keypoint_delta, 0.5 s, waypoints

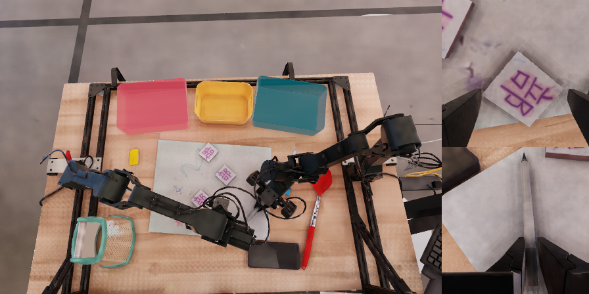R 110 957 119, -51 69 -51, -71 -1 70, 8. L -25 940 61, 3 99 10, 97 -1 -25, 69. Camera 972, -2 94 33, 100 2 0

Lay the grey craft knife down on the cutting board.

R501501500494502506506502495 L503512514477502546512501402
